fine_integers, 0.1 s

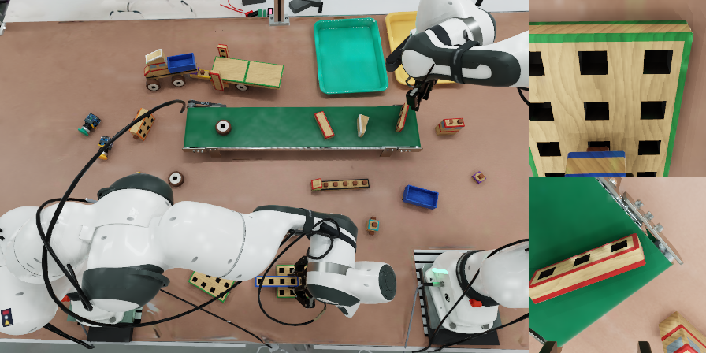R 490 -426 177, -20 -22 -95, 73 -68 0, 48. L -25 -37 51, 0 50 -86, -100 -1 0, 31. Camera -22 4 1024, 31 4 -95, 1 -100 -4
49005,-42552,17749,27367,11957,-4234,4826,-2535,-3673,5123,-19359,19120,5226,3104

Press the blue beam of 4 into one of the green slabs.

48988,-42560,17754,27367,11956,-4239,4800,-2614,-3663,4338,-19343,19156,5239,3
